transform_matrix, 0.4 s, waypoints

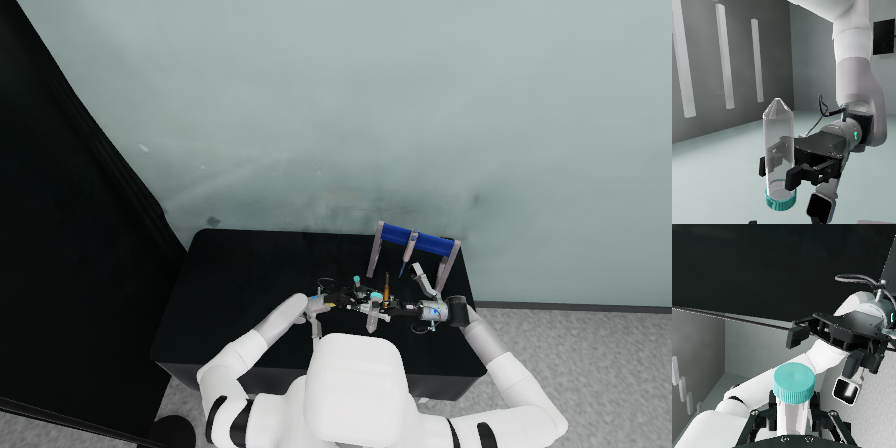R 340 -69 308, -8 99 13, 14 14 -98, 28. L 388 -35 291, 3 -85 52, 4 -52 -85, 52. Camera -94 24 1215, 63 4 -78, 9 -100 1
right matrix: 0.987 0.137 -0.082 0.340 0.062 0.145 0.988 -0.069 0.147 -0.980 0.135 0.308; gripper: 0.028
left matrix: -0.999 0.035 0.032 0.388 -0.046 -0.521 -0.852 -0.035 -0.013 -0.853 0.522 0.291; gripper: 0.052

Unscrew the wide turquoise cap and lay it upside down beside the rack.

right matrix: 0.987 0.137 -0.082 0.341 0.062 0.145 0.988 -0.069 0.147 -0.980 0.134 0.308; gripper: 0.000
left matrix: -0.999 0.029 0.024 0.373 -0.035 -0.515 -0.857 -0.064 -0.013 -0.857 0.516 0.310
